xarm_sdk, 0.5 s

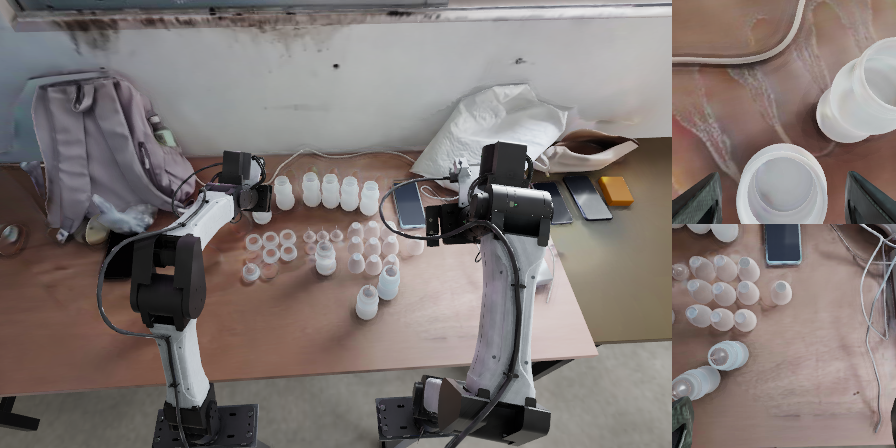R 267 -276 325, 48 -2 -88, 0 -100 2, 98. L 529 145 102, 61 -9 -79, -16 -99 -1, 61. Camera -116 -43 933, 55 -2 -83, -5 -100 -1
right.set_servo_cartesian([267.1, -276.1, 325.1, 178.6, -28.6, 0.6])
right.set_gripper_position(850)
left.set_servo_cartesian([528.9, 145.2, 102.2, -179.5, -38.1, -9.6])
left.set_gripper_position(527)

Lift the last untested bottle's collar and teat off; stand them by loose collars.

right.set_servo_cartesian([267.3, -275.9, 325.3, 178.6, -28.7, 0.6])
left.set_servo_cartesian([491.2, 161.2, 142.1, -179.7, -38.1, -8.5])
left.set_gripper_position(532)
